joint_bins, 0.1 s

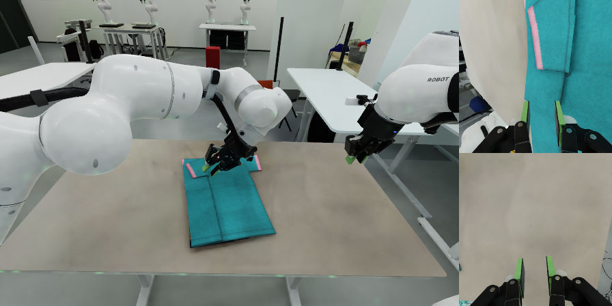R joints 7 -32 -5 -148 1 126 -5, 418 -385 185, 17 4 -98, 16 -99 -1, 34. L joints -31 47 -25 -65 35 70 -65, 474 54 75, -15 66 -74, 16 -72 -67, 31. Camera -76 6 578, 79 -3 -61, -1 -100 3

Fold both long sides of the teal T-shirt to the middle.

128 128 128 128 128 128 128 108 126 128 129 133 128 124 130 96
